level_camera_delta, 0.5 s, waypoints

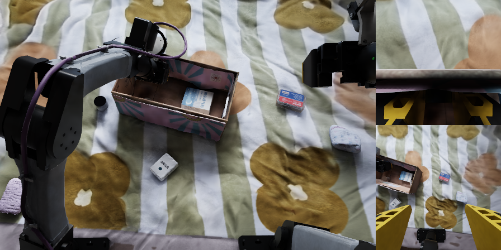R 281 358 289, 1 88 48, 100 -2 3, 93. L -78 642 505, 19 84 50, 96 -5 -28, 37. Camera 704, 3 89 45, 100 -3 0

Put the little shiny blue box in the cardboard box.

R500500500 L497513492497501501496
